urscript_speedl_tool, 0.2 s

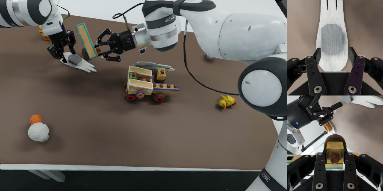R -103 567 543, -91 35 -24, 42 77 -48, 32. L -233 689 607, 24 96 -11, -41 0 -91, 62. Camera 714, 14 84 53, 99 -16 0

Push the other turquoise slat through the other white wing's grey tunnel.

speedl(in_tool([0.000, 0.000, 0.000, 0.00, 0.00, 0.00]), a=5) # right
rq_move(255) # right
speedl(in_tool([0.000, 0.001, 0.003, 0.00, 0.00, 0.00]), a=5) # left
rq_move(74) # left
